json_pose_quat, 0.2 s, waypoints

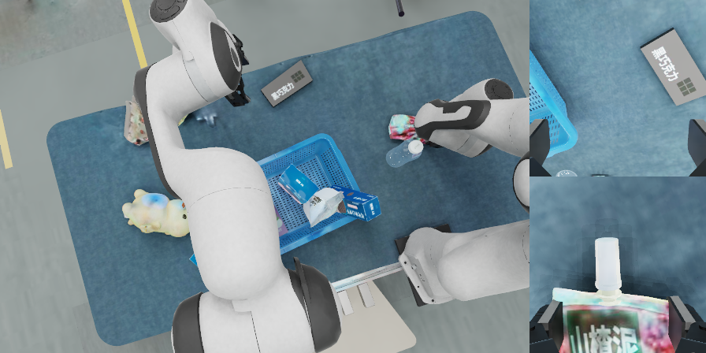R 346 -381 27, 0 3 -100, -89 46 1, 59. L 547 148 327, -8 -30 -95, 97 -26 0, 85. Camera 204 208 1158, 14 -4 -99, -29 -96 0
{"right": {"position": [0.346, -0.381, 0.027], "rotation": [0.010, -0.522, 0.853, 0.013], "gripper": 0.059}, "left": {"position": [0.547, 0.148, 0.327], "rotation": [0.096, 0.783, 0.603, -0.122], "gripper": 0.085}}

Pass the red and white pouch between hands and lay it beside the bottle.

{"right": {"position": [0.359, -0.387, 0.023], "rotation": [0.008, -0.515, 0.857, 0.005], "gripper": 0.085}, "left": {"rotation": [0.096, 0.783, 0.602, -0.122]}}
